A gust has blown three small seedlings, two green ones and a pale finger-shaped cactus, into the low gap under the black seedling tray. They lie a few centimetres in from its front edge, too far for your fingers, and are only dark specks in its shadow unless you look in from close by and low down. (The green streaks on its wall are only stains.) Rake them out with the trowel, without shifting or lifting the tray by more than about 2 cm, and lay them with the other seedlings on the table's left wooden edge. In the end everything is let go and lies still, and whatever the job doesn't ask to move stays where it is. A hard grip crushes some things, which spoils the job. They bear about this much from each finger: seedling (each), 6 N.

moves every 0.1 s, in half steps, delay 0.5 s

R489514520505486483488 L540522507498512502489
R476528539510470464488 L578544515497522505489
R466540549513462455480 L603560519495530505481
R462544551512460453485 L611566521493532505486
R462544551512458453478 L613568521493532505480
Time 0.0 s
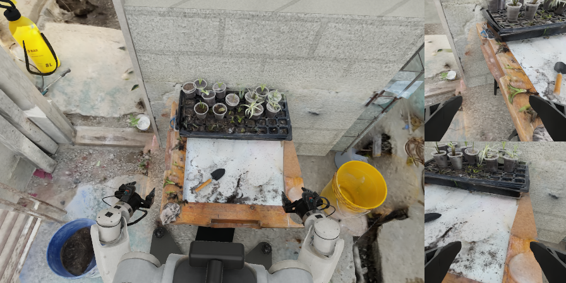C562 R592778337482557580598500522083e574769220 L442783343527560575594497467083e445768223

R463542555514458451485 L613566521493532505486
R463544555514460451478 L613568521493534505479
R461542554512458453485 L611568521495534505485
R463542553512458451479 L592558517495526505484e515514560
R465544555514458451485 L573546514495522505491
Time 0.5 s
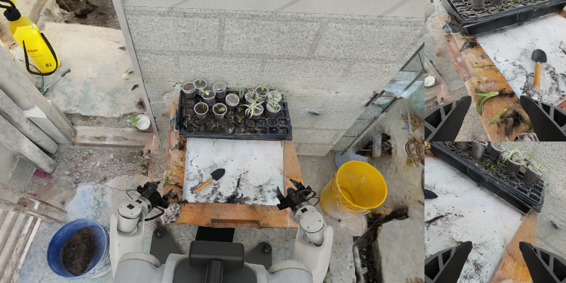C562 R586785348479556581581463546054e582768222 L465796347541565564585500447057e443769228

R458556552514458453485 L540524507496512503495
R456568548514460453492 L509508503
R453580534509468460500
R455584522507474468500
R462574513506480479500
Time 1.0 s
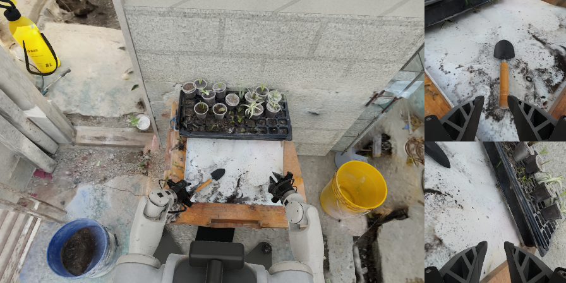C562 R577796362474556579533428561019e595766233 L492812352553570548567500426028e442773243

R467562508504486485500 Le511502496
R482534503501492492500 Le511502496
R492510501
hold
hold
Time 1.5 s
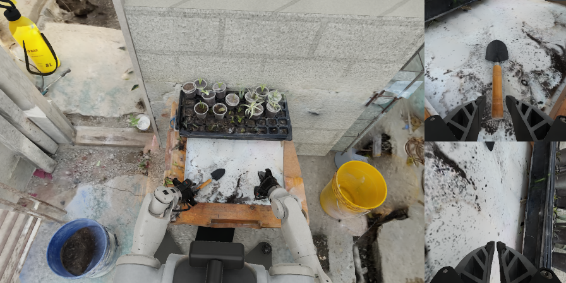C562 R567814372472557577486418556005e598765245 L495813352554571546564500424025e443773246

hold
hold
hold
hold
hold
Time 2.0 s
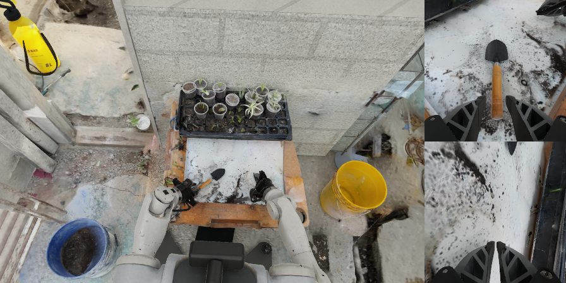C562 R564820372471558576480419554005e597766247 L495813352554571545564500423025e444774246

R497468494490510514500 L497518521498500500485
R494434491480518528500 L495534541496500503485
R492428487478524534500 L498542537497500505488
R491448481474528537500 L502546522498500502495
R487472474472528539500 L515534491
R489482473474528539500 L525518469498502500500
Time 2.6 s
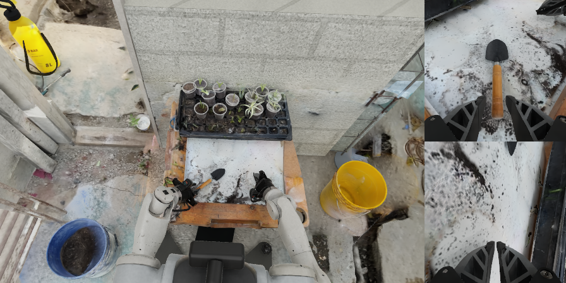C562 R563820372471559575482419556005e596766247 L495814353554571545564500424022e445774247

R489494469472528539508 L538504461500506500500
R487496470472528539508 L540498463502506500500
R489498469472528539509 L547498466500506500500
R489500469470528540505 L552498471500506500500
R489502469470528540507 L555494478502506500500
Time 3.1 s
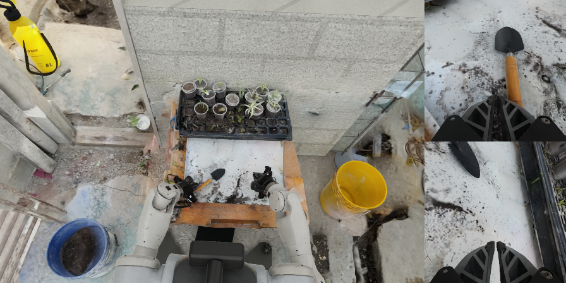C562 R561808367467566567521436574005e592769245 L496824357552573544565500424003e447774251

R489500469472526539505 L556496482500506500500
R491502471476524535506 L557498492
R492502477479522530500 L557498500500506500500
R494500487487512518500 L556498507500506500500
R499498494497504505500 L555498513500506500500e537504524
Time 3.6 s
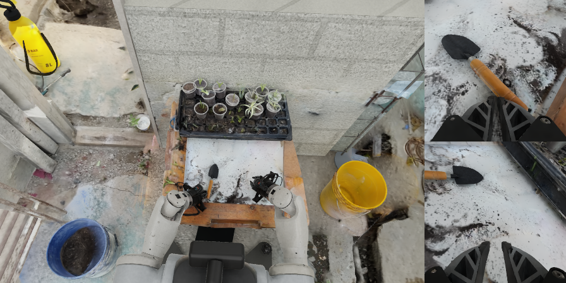C562 R557808359458569558558471576018e584772243 L507824349554573541561500420003e450775247

R502500498 L552500517
L546500520500504500500
L525500514
L507500505
hold
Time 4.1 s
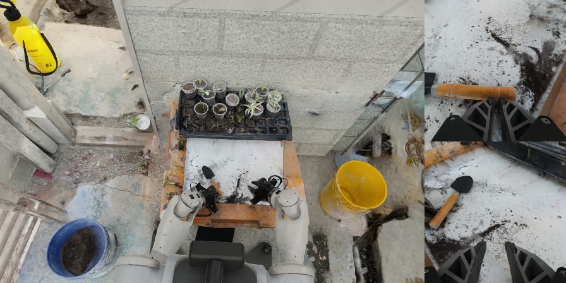C562 R554808353451568554573499568025e578773242 L521824348556573539557500418003e456776249

hold
hold
L477474498
L454448492
L430420506
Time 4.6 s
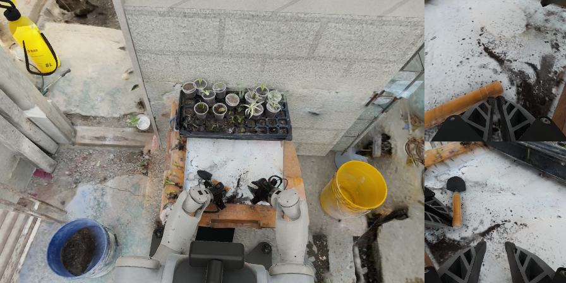C562 R555808353451568554574499568025e578773241 L528824351557573537555500416003e461776254

L416408519502502500500
R473504499495492505500 L397426538502504502505
R445510499491486508500 L386450546501506504505e440484543
R433512501491482508500 L379468549497506507506e443478546
R433512499491482508500 L379474551497506507505
R433512499491484508500 L377478550497506509506
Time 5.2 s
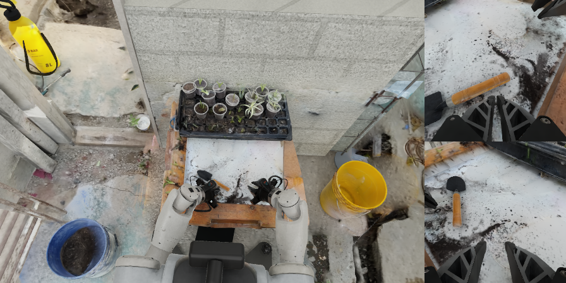C562 R555808353451568554574499568025e578773242 L517813350557574536554499416003e453775255

R431512500489484508500 L377480550497506507505
R433512499489482508500 L377478550497506507506
R437512501491482508500 L377478550497506507500e428436551
R462506501497490505500 L379478549497506507506e428428551
R486500500 L374484548495506509505
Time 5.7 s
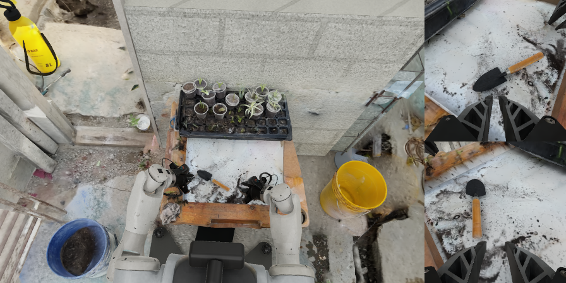C562 R541811353441568543565509576025e577774248 L487802361556577531549500413010e435769266

R498500500 L399486538495506505505
Re513498502 L416488533497502505500
Re513498502 L456496516e481466520
L489498504e484480503
L500502498
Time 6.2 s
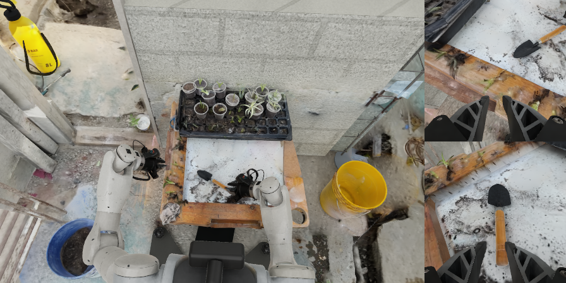C562 R528814352433567531555518581025e575774255 L456796374553581525542501409019e419755279

hold
hold
hold
hold
hold
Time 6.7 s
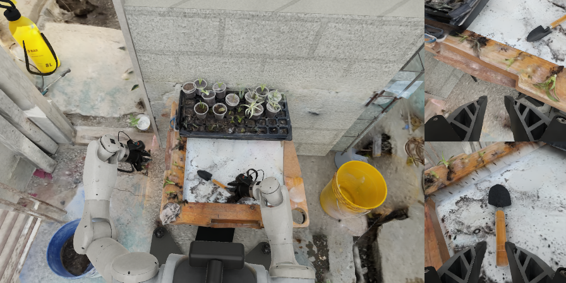C562 R528814352433567531555517582025e576773255 L442794379551583523540500409022e415747286

hold
R495526505493500505500
R490552510485500509500
R487548508489500508500
R489532506495500505500
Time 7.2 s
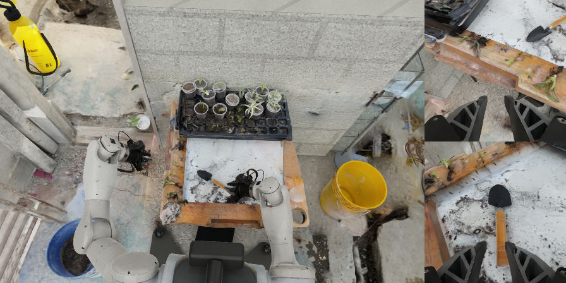C562 R528814352433567531555517582025e576773255 L442794379551583523540500409022e415747286

R492516503498500502476
R494506501500500500476
R496500501500500500484
R496500501500500502484
R496500501500500502484
hold
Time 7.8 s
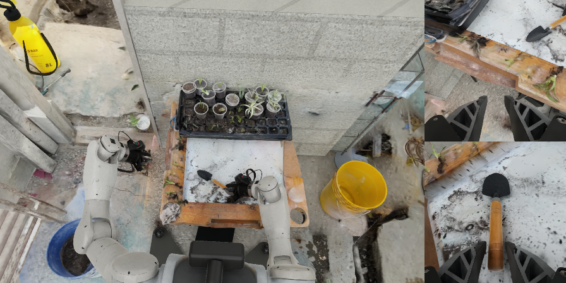C562 R527823354430566526554526580021e574773260 L442794379551583523540500409022e415747286

R496490503
R494482503
R478476514
R465474522
R474482515
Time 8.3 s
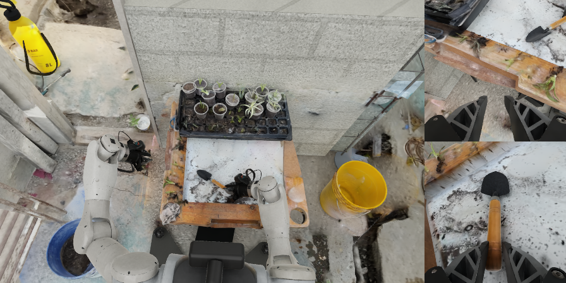C562 R526823354430566526554526580017e574773260 L442794379551583523540500409022e415747286

R493494505
hold
hold
R526510524507514491490
R555518545513528482490
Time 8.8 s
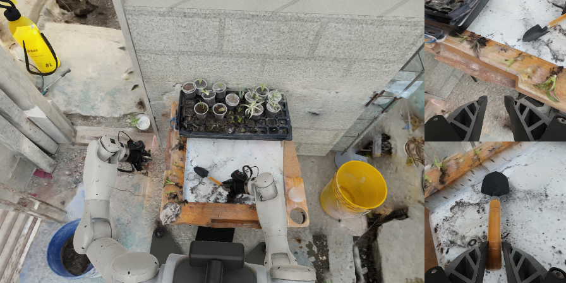C562 R522819357429566526554526580017e572773262 L442794379551583523540500409022e415747286

R575512558518542477490
R585504567522550474490
R586504562520548476490
R585508558518544477490
R532508570513534480490
R478504583509522484490
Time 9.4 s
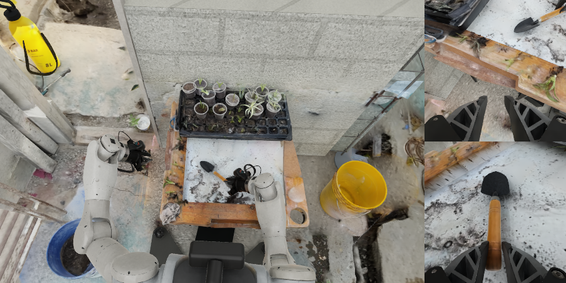C562 R530821364441570540567515572017e570774261 L442794379551583523540500409022e415747286

R449498590509516484490
R448498588509516480490
R445500583505516483490
R447500582504516487490
R459500566501512494490
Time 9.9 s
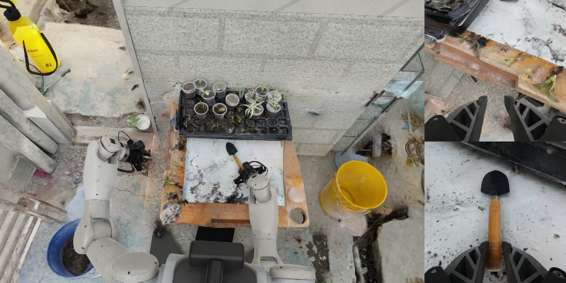C562 R547823382479570568590487541017e559774261 L442794379551583523540500409022e415747286

R466500551500510498490
R482502536498490500490
R484502523494470501490e547488535
R505500519497466496490
R501500516499462496490
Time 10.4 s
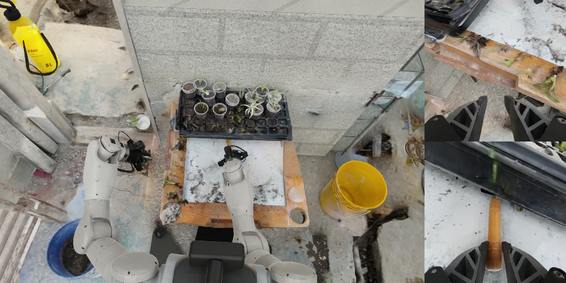C562 R535823404501568573592471526017e545765280 L442794379551583523540500409022e415747286

R493500509500462498490
R493500505502462498490
R484500499502462500490
R481500495500462500490
R478500492500462498490
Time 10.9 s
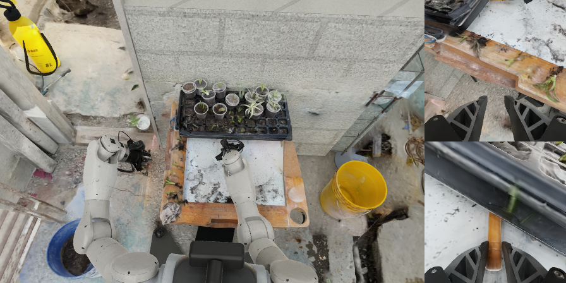C562 R530824411488569571586471542017e550759291 L442794379551583523540500409022e415747286

R480500491500462498490
R474500478500462498490
R472498466500464498490
R489500459500462500490
R513502455500462500490
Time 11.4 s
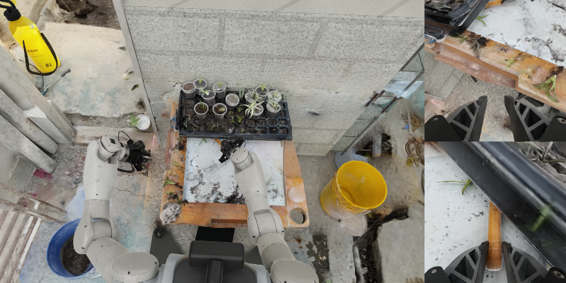C562 R525824411464569563566471570017e558756296 L442794379551583523540500409022e415747286

R526502453500464498490
R517500448502464498490
R509500434502480500490
R503502422
R495504414
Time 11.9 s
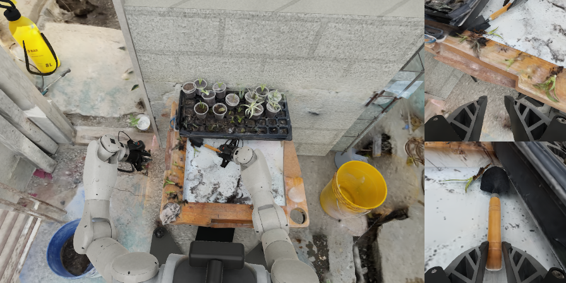C562 R519824403444569546537471588017e562753298 L442794379551583523540500409022e415747286

R498500415
R503498445
R505496473
R518488509
R527484530
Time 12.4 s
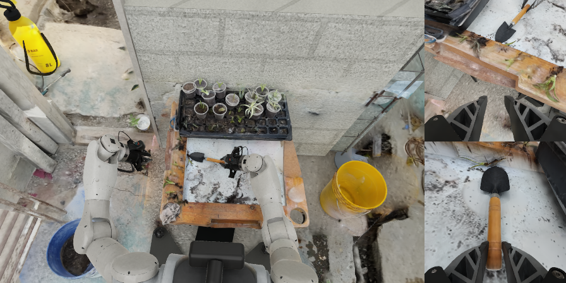C562 R522824386437570535519471594017e571761289 L442794379551583523540500409022e415747286

R521486527
R508494511
hold
hold
hold
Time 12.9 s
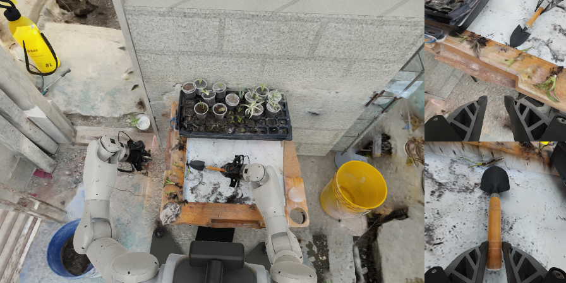C562 R524823378437570534519471594017e575767278 L442794379551583523540500409022e415747286

R531496493496520503490
R562494485493540505490
R583498477491554506490
R585500473489562508490
R579502474489564508490
R567504476489564508490
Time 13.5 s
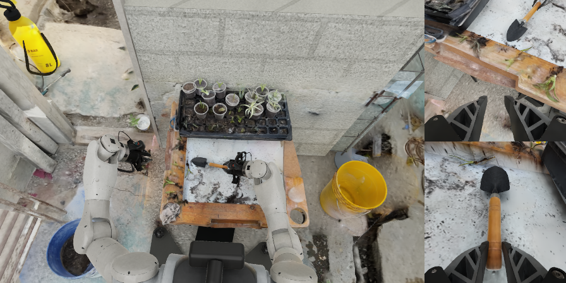C562 R527821381438570536522471593017e575766279 L442794379551583523540500409022e415747286

R557504480489564508490
R554504483490564510490
R557506502491556508490
R563508522492550503490
R526504558499536492490
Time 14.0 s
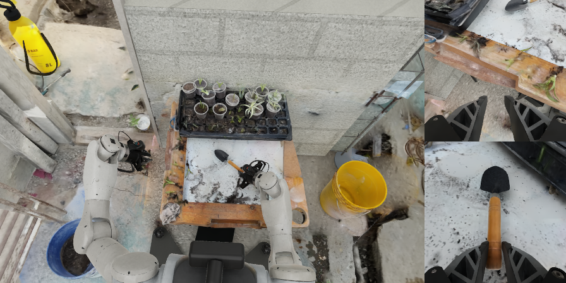C562 R547821376459571557568482571017e574772262 L442794379551583523540500409022e415747286

R482500586504522485490
R459498594505514481490
R461500594504514479490e436462586
R462500586504514485490e448454586
R465502579501512492490
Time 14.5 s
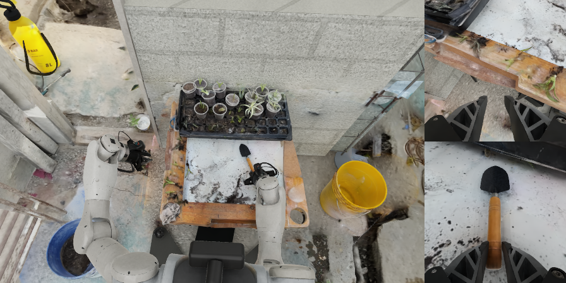C562 R562823378489575566595488529017e560774259 L442794379551583523540500409022e415747286

R478502559497504496490
R479500542496496501490
R490502526498480498490
R495502517498466498490
R502502514499462496490
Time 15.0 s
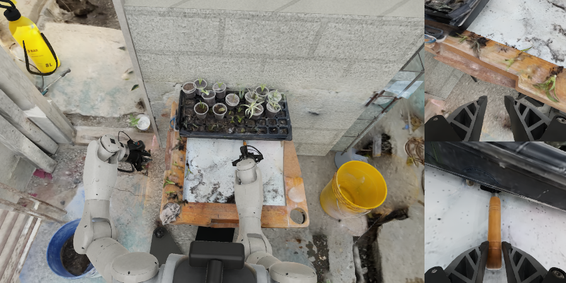C562 R555823400512572568595472513017e547767278 L442794379551583523540500409022e415747286

R496500515500462498490
R498500513500462498490
R500500510500462498490
R490500502500462498490
R481500497500462498490
